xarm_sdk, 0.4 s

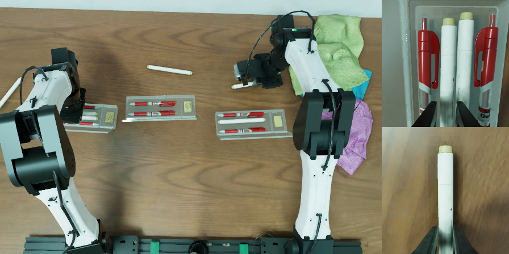R 493 -171 23, 2 27 -96, 97 22 8, 12. L 372 374 29, -1 25 -97, 100 -5 -2, 17. Camera 37 40 930, 32 -2 -95, 1 -100 2
right.set_servo_cartesian([493.5, -170.5, 23.0, 175.0, -15.1, 103.9])
right.set_gripper_position(111)
left.set_servo_cartesian([371.7, 374.1, 29.1, -178.7, -14.4, 87.1])
left.set_gripper_position(160)

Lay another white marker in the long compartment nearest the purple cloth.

right.set_servo_cartesian([427.0, -149.1, 96.6, 173.6, -15.3, 98.8])
right.set_gripper_position(0)
left.set_servo_cartesian([386.9, 397.3, 100.3, -180.0, -13.2, 76.5])
left.set_gripper_position(146)
